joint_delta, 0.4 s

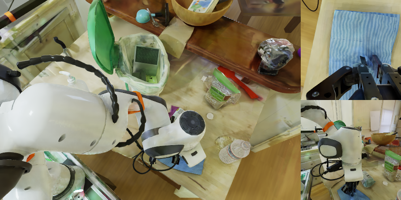R joints -25 3 -11 -142 1 146 27, 381 -282 30, 0 0 -100, 91 42 0, 13. Camera 176 -306 840, 35 28 -89, 64 -77 1

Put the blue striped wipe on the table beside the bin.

R500499500500500495501487
